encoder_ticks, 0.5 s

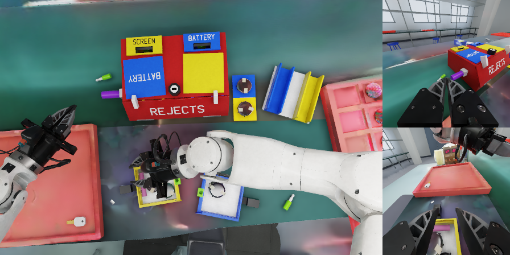R joints -24 -69 -19 -92 59 6 20, 247 191 79, -22 84 -50, 98 17 -14, 37. L joints -33 9 73 -101 -67 -16 -14, 414 347 127, 80 -45 -41, -49 -87 0, 0. Camera 301 -1 868, 9 5 -99, 0 -100 -5
1770,1268,1834,997,2719,2112,2270,37,1670,2148,2881,900,1290,1862,1887,0

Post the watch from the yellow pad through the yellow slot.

1879,1515,1865,973,2713,1982,2561,38,1670,2148,2881,900,1290,1862,1887,0
